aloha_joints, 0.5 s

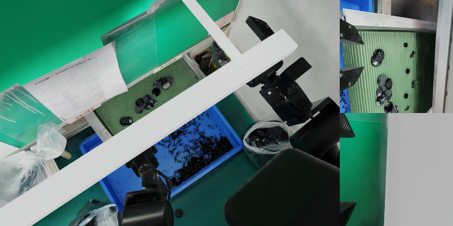R joints 24 -6 -3 -161 -5 32 0, 438 -223 609, 99 6 14, 5 -100 5, 103. L joints 14 11 -18 -124 22 46 25, 430 102 220, 78 -11 -62, -9 -99 6, 40. Camera 172 120 1214, 25 -17 -95, -56 -83 0
[0.249, 0.188, -0.321, -2.169, 0.379, 0.808, 0.436, 0.39, 0.416, -0.099, -0.054, -2.802, -0.080, 0.561, 0.008, 1.00]

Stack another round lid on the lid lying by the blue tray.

[0.141, 0.204, -0.334, -2.088, 0.445, 0.802, 0.468, 0.40, 0.416, -0.099, -0.054, -2.802, -0.080, 0.561, 0.008, 1.00]
